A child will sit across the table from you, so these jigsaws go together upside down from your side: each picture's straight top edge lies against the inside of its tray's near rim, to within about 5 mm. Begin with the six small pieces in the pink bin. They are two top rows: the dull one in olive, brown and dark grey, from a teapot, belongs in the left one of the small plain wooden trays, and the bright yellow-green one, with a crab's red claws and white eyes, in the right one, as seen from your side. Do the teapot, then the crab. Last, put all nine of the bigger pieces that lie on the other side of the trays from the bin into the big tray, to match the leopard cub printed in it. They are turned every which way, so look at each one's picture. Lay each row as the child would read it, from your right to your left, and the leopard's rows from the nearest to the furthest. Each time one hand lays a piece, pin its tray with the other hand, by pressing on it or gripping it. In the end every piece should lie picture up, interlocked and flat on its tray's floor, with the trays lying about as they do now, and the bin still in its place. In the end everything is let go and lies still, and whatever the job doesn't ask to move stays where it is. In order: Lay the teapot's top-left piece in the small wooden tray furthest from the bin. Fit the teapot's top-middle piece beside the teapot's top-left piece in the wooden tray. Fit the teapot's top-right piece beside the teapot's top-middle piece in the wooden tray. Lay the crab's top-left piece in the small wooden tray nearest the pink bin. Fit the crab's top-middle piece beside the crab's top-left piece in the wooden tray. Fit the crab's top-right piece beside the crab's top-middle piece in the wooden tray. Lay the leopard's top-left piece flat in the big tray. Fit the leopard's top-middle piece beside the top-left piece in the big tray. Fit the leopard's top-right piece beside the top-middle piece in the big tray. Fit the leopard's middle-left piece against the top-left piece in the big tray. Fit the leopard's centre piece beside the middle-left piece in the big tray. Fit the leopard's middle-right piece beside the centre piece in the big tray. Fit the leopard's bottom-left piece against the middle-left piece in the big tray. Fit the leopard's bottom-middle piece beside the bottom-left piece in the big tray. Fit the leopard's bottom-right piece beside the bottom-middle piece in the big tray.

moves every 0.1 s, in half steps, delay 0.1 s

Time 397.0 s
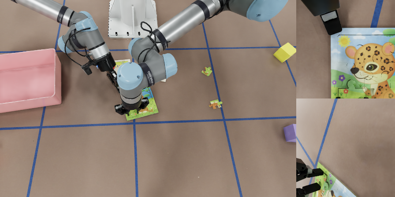C565 R478700348541571443459571558000 L491701324500600500596500529046

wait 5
L500498500500502500500
L500496500500510500500
L500490500500522500500
L500484500500536500500
L500478498500550500500
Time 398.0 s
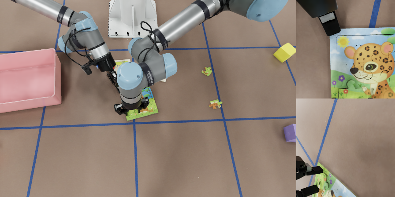C565 R478700348541571443459571558000 L491700324500600500597500525051

L500470498500562500500
L500466498500572500500
L500462498500580498500
L500460498500586498500
L502458498500588498500
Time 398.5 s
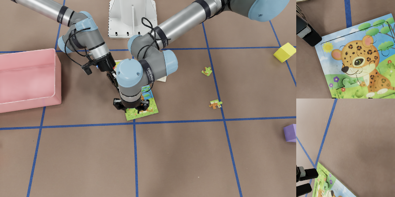C565 R478700348541571443459571558000 L491696324500600500600500493051

L502458498500588500500
L502460498500586500500
L502462500500578500500
L502468500500570500500
L502472500500558500500
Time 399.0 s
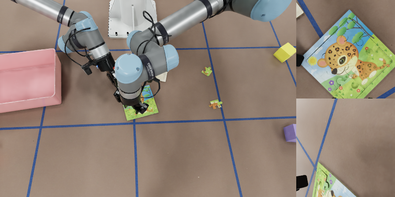C565 R478700348541571443459571558000 L491690324500600500587500450051

L502480498500542500500
L502486498500528500500
L502492498500516500500
L502496498500508500500
hold
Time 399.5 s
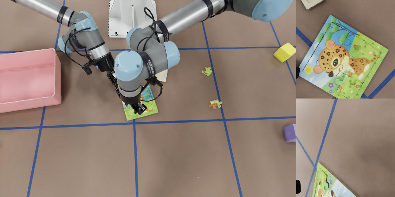C565 R478700348541571443459571558000 L491687324500600500574500433051

hold
hold
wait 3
L500502500500494500500
L500506500500480500500
L500512502500464500500
